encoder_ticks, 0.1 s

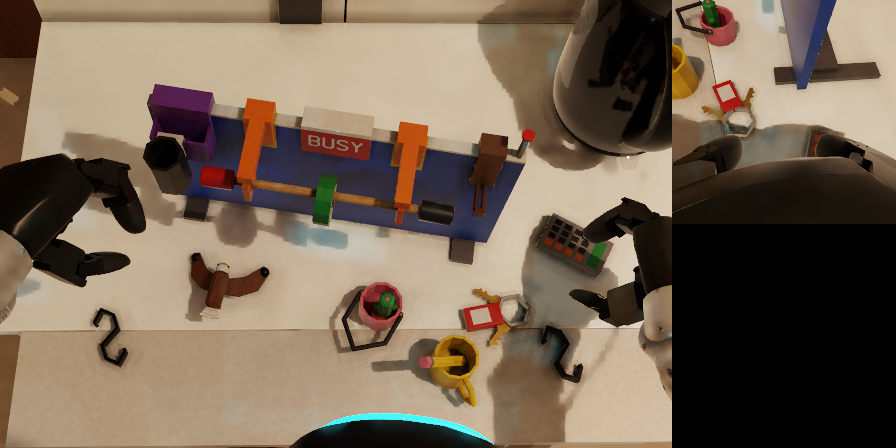R joints -33 -63 54 12 33 19 -19, 347 -210 78, 20 69 -69, 98 -20 8, 53, tips -31 50 128, -30 112 124, -56 44 54. L joints 0 106 -18 -18 -41 3 4, 271 217 206, 0 -53 -85, 99 -13 9, 19, tips 6 72 130, 2 97 132, 43 41 59. Camera 16 30 871, 40 2 -92, 10 -100 2
1672,1329,2657,2183,2420,2261,1831,53,-31,50,128,-30,112,124,-56,44,54,2043,3253,1840,1847,1576,2083,2091,19,6,72,130,2,97,132,43,41,59

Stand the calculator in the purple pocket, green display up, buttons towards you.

1511,1543,2718,2482,2355,2420,1852,61,-32,50,128,-30,112,124,-56,44,54,2176,3305,1683,1872,1562,1641,2304,30,7,71,130,2,98,133,43,41,59
